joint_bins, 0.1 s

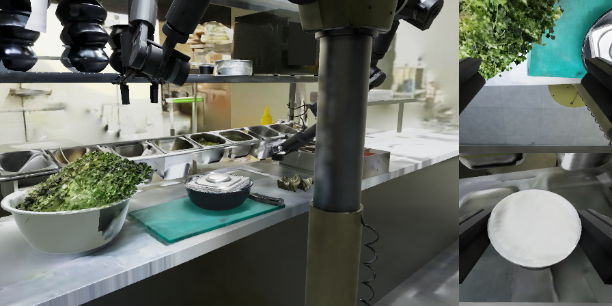R joints -58 69 3 -73 -30 61 111, 535 -324 113, 85 -10 -51, -13 -99 -3, 66. L joints -126 -79 112 -112 -33 139 -40, 407 420 375, 0 0 -100, 3 -100 0, 78. Camera -590 922 444, 75 -63 -19, -65 -76 0

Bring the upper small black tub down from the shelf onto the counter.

124 125 125 133 123 121 134 198 128 128 128 128 128 128 128 255
